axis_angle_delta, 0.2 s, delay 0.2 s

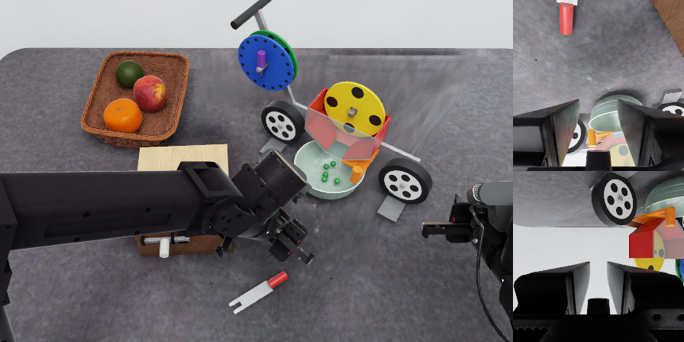R 275 -320 178, 91 0 -42, -1 100 -1, 18. L 270 -44 110, 43 -34 -84, 71 70 7, 39. Camera -138 0 753, 63 -1 -78, 0 -100 1

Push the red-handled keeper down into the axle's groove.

right position: 0.0 0.0 0.0; gripper: 1.9
left position: -4.5 0.4 -4.7; rotation: 0.35 0.67 -0.66 15.8; gripper: 4.0
